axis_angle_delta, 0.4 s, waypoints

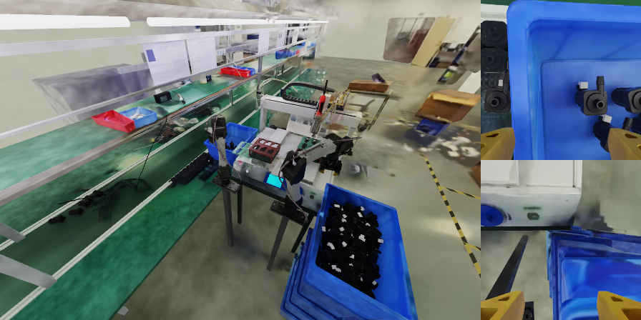R 196 -362 392, 24 -15 -96, 1 -99 15, 45. L 334 574 235, 16 43 -89, 98 0 18, 58. Camera -639 -262 1052, 66 38 -64, 50 -87 0

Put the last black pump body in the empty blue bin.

right position: 7.3 14.3 0.1; rotation: 0.50 -0.87 -0.04 11.1; gripper: 4.4
left position: -7.1 0.1 -0.6; rotation: 0.23 -0.84 -0.49 7.8; gripper: 5.8
